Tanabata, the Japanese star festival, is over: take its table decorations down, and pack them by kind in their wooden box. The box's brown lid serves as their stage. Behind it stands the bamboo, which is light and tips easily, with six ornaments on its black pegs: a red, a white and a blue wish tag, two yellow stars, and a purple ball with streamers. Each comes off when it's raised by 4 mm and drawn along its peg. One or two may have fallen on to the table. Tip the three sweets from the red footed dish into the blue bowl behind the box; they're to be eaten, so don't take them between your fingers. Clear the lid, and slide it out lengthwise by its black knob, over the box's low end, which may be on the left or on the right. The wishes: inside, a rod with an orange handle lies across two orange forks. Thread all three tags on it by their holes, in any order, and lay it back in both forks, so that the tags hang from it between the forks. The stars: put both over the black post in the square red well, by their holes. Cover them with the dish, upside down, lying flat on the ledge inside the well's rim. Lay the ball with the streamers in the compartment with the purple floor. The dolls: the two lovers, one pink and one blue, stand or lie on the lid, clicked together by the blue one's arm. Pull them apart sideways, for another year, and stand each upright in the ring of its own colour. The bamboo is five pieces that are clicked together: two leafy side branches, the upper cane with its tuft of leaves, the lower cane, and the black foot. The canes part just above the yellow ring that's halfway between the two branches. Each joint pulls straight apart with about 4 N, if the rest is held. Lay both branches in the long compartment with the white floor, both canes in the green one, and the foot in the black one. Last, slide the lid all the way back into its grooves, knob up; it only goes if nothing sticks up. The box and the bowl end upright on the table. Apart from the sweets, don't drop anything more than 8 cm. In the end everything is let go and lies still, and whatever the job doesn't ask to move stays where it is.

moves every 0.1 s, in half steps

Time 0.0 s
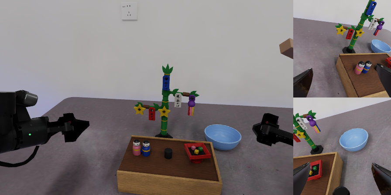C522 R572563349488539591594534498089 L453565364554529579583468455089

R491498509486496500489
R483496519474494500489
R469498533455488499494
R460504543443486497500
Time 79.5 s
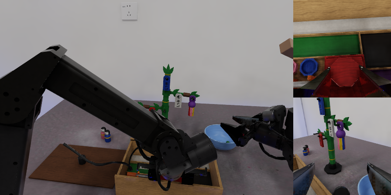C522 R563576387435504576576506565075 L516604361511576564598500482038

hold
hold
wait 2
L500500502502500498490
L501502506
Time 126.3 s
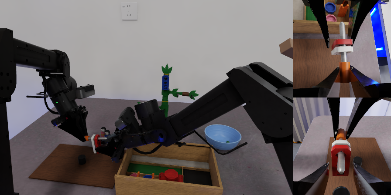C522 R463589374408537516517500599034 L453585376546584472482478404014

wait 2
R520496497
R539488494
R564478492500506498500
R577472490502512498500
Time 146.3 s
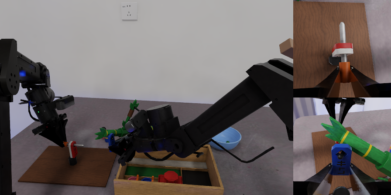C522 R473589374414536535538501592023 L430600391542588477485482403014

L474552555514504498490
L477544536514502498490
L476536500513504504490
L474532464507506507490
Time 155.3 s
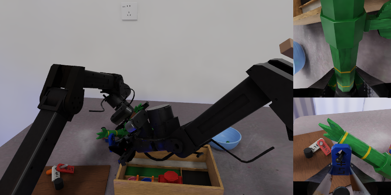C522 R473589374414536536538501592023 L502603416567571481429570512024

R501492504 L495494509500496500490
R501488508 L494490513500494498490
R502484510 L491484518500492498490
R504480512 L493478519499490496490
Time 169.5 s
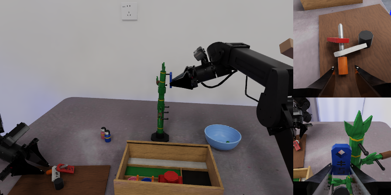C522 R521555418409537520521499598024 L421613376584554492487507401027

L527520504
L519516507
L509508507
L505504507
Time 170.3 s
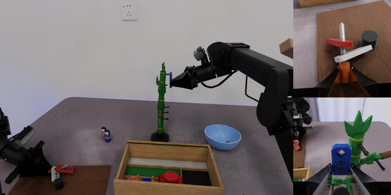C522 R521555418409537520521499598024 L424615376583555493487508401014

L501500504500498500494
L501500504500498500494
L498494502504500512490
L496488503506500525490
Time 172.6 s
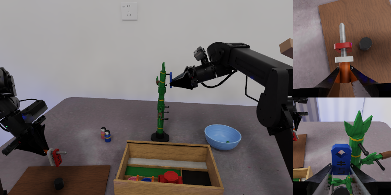C522 R522555417409537519521500598024 L423597377553585498484508402014

R530504459 L552482510489500498490
R510508425 L590466508479500497490
R480514402508500501490 L612456504473500498490
R454522388508498501490 L622452490469498499490
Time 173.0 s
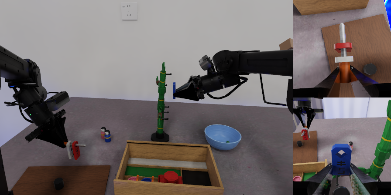C522 R521560400409537518520502598023 L440591379552585486480496402013

R449526387506500499490 L618454481470496501490
R446536393 L601460476472496502490
R439544400506502499490 L587464474476496502490
R426558421 L563474476482496501490
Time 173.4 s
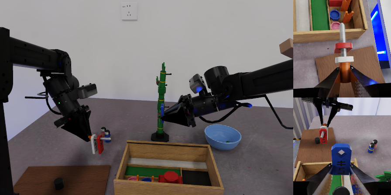C522 R509570378409538516517501598023 L458584375549583473481480404014

R419566438504502499490 L547478480486498500490
R418566458 L525488490492498499490
R421562472 L514494496
R432542493502506502490 L506498501
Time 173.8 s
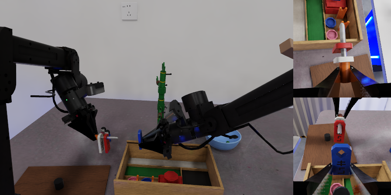C522 R493584367409539514516501599024 L462582373548582469482475405014

R440522506 L506498501
R450502514505504503490 L506498501
R456496515504504501490 L506498501
R476494512 L504498501
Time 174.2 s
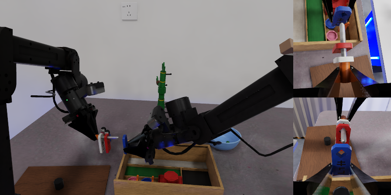C522 R483586368409538514516500599024 L463582373549582469482475405014

R493494509
R501496508
R501496508
R501496508
R501494508
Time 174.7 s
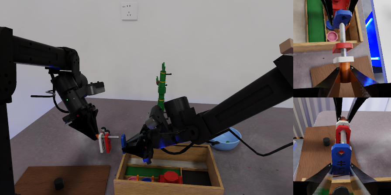C522 R483586368409538515517500599024 L463582373549581469482475405014

R501496506
R501496504
R500496502
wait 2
R496498503
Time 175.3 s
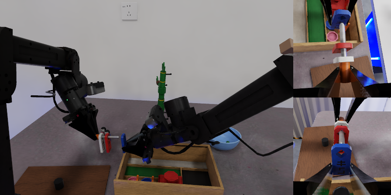C522 R483586369409538516518500598024 L463582373549581469482475405014

R494498503
R490500502
R488504500
R486506498
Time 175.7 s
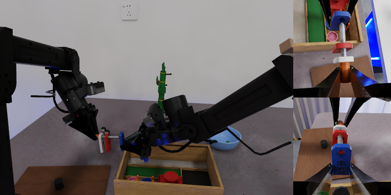C522 R481585370409538517518499598024 L463582373549581469482475405014

R486506500
R482506501
R478506502
R472504502
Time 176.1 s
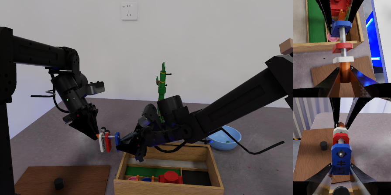C522 R478585370409538517518499598024 L463581373550581470481476405014

R468504503
R478504502
R490504500
R498502498
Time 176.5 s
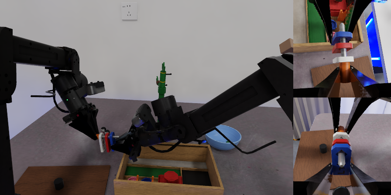C522 R475586371409538517518499598024 L463581373550581469481476405014

R498502498
R498504498
R498504498
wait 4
R494502501
R488502502
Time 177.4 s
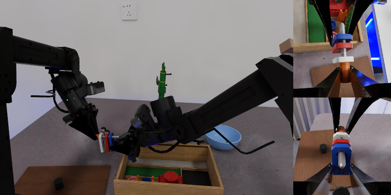C522 R474586371409538517518499598024 L463581373550581469481475405014

R492502501500498500514
R498502500500498500511
R500502500500500500507
hold
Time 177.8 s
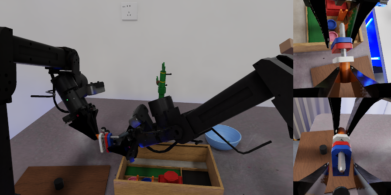C522 R473586371409538517518499598034 L463582373549581469481475405014

hold
hold
R488504502
R474504502
R468504503
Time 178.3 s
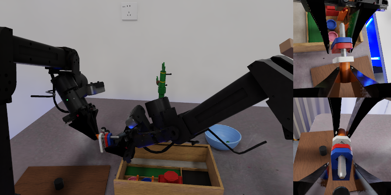C522 R470587371409538516517499599034 L463582373549581469481475405014

R470502503
R483502505
R492500503
R498498502498500500484
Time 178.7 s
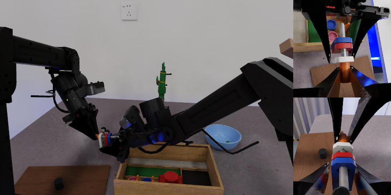C522 R467587371409538516517499599031 L463582373549581469481475405014

R500498500498500500484
R500500500498500500491
R500500500500500500494
R500500500500500500495
R500500500500500500495
R508500499500500500505
R514498498
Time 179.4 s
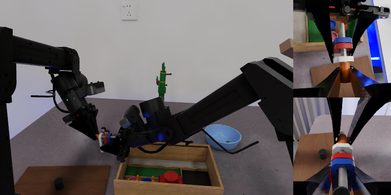C522 R467587371409538516517500599024 L463582373549581469481475405013

R520498497
R520498497
R514498500
R508498501
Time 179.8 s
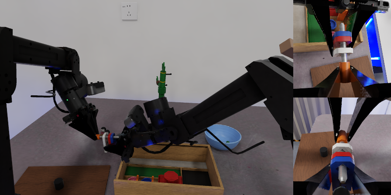C522 R470587371409538515517501599024 L463582373549581469481475405013

R504498501502500498514
R504498499502500498511
R502498502502500500506
R500494502
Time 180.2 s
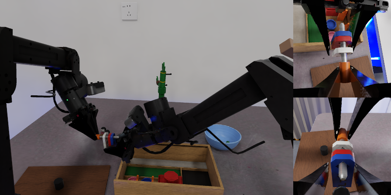C522 R470587371409539515517501599035 L463582373549581469481475405013

R500494502
R500496500
hold
hold
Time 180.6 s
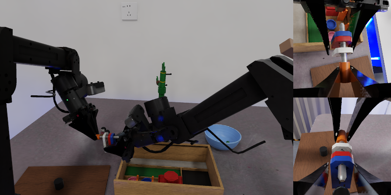C522 R470587371409538516517500599035 L463582373549581469481475405013

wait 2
R524500496
R547498492
R561492490
R565492488
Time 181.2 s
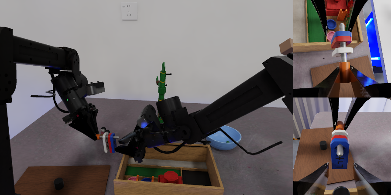C522 R480586370409538517518499598035 L463582373549581469482475405013

R585498498499496496500
R605504509499496492500
R622514525498494488500 L518506489500498502490
R625522533498492488500 L537512478
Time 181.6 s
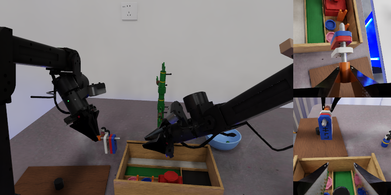C522 R501586375411543517518498598035 L465582371549582469482475405013

R627514532497492494500 L550516474503498504490
R628504528498492498500 L553518475505494503490
R620498539496494503500 L553518477505494503490
R610494553497494505500 L553518477503494504490
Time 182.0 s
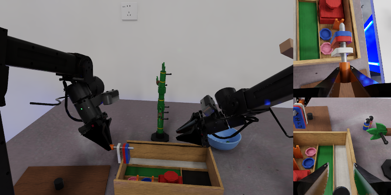C522 R523586383412545517518497598035 L473585366547583470483475405013

R591500574495494507500 L553518477503494504490
R577504589495494505500 L553518477503494504490
R548520600495494505500 L551520480505494503490
R527532605493496505500 L549524480505494503490
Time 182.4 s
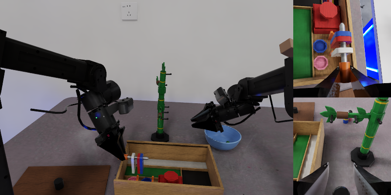C522 R540588406411543516516496599035 L484590359545584471486475404013

R473536596493496507500 L535526488505496503490
R433532586493498507500 L522528498
R407518564493498507500 L511518504
R408512543491500508500 L505508505
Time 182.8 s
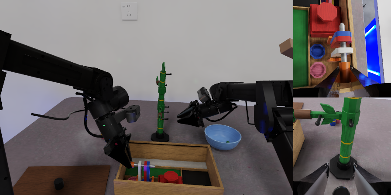C522 R528593422410541515514496599035 L488594358544585472487475404013

R434510529491504506500 L503502506
R453510522493504505500 L503502504
R478510512492502503500 L503502504
R490510504492500503500 L503500504
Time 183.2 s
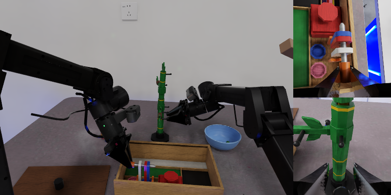C522 R520593427409539515515497599035 L488594358544585472487475404014

R500510498492500501500
R499510496494500501500
R499510494494500501500
R499510496494500501500
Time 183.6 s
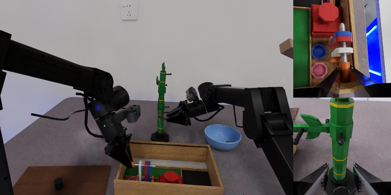C522 R520594426409539515516498599035 L488594358544585473487476404014

R500504498
R500504498
R500504498
hold
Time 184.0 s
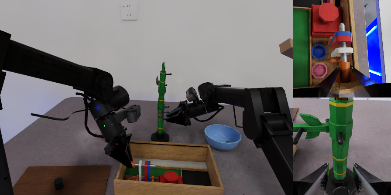C522 R520594426409539515516499599035 L488594358544585473487476404014

hold
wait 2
R482508501 L500510502
R464516504 L500520502
R458518505 L500532502
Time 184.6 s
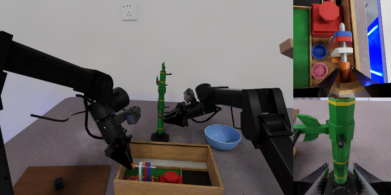C522 R518595426409538514515500599035 L488595358544585473487476404014

R466516505 L500540502
R487510506 L500540502
R497504509 L500540502
R499500506502502498478 L500532502
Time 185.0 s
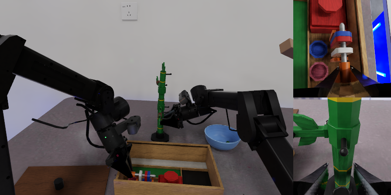C522 R514597426409538513515501599035 L488602358544585473487476404014

R499502504502502498478 L500524502
R500502502500502498488 L501518504
R498502502500502498490 L500520502
R500502502500502498490 L500514500
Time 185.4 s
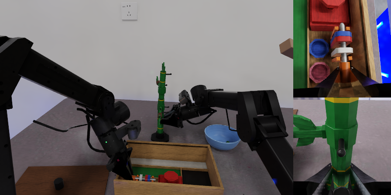C522 R514597427409538514515501599024 L488607358544586473487476404014

R500502502502500498490 L500508500
R500496502502504498490
R500490502502506500490
R503492504500522500490 L498504498498498500514
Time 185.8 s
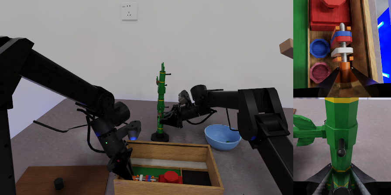C522 R514597427410539517519501598024 L488607358545585474487477404014

R505492503500536500490 L498504498498498500509
R503490508500546502490 L498502500498500500506
R506490513500550502490
R508488515500552502490
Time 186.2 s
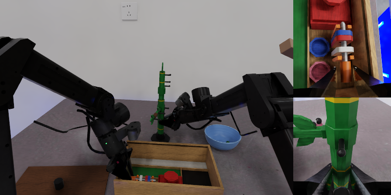C522 R514597425416540536540501592024 L488607358544586473488476404022

R508488515502554502490
R510488515503554504490 L502484500
R512490514503554504490 L502468500
R514490512501554504490 L492448503
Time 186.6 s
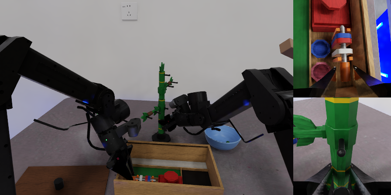C522 R514597427435540565571500571024 L488604359545585473488476404022

R513490508501552504490 L483436507502500498500
R513490508501552504490 L471442519505502493500
R513490506501552504490 L462450526508506489500
R513490506501552504490 L459456533512508488500
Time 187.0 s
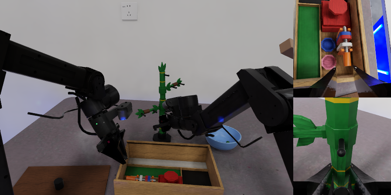C522 R516597427459540582590500544024 L482593364549584477486481403022

R513490504501552504490 L461454533514510486500
R515492504501552504490 L468462525510510488500
R514492502501552504490 L473470521509508491500
R513492504501552504490 L485484508505506493500
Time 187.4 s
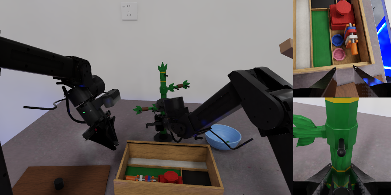C522 R517597427488540591599500514024 L476587370554582481481489402022

R513492504503552504490 L496494501
R515492504503552504490 L501498496
R514492502503552504490 L499498496
R512494502503542504490 L499498496
